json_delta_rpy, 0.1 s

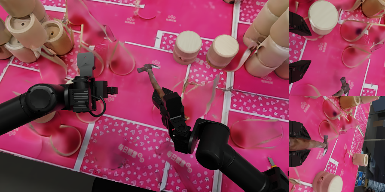R 501 -18 209, 73 35 -59, 43 -90 -1, 25. L 460 201 245, 30 6 -95, 19 -98 0, 62. Camera 214 5 1021, 31 5 -95, 14 -99 0

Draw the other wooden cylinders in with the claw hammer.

{"right": {"position": {"x": 8.7, "y": -14.8, "z": 11.0}, "rotation": {"roll": -0.2, "pitch": 0.0, "yaw": -1.4}, "grip": 0.00}}
